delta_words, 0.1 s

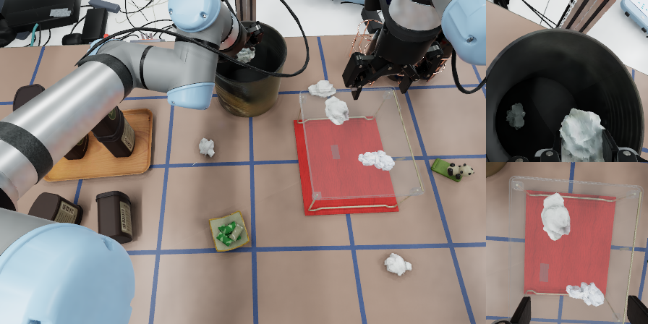R 240 494 371, 4 100 -1, 99 -4 10, 88. L -19 586 578, 23 83 50, 89 -39 23, 39. Camera 804, -3 91 42, 100 4 0

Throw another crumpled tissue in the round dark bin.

R right 0 L left 7 down 3 away 12 tipaway 1 ccw 1 tipright 1 close 38
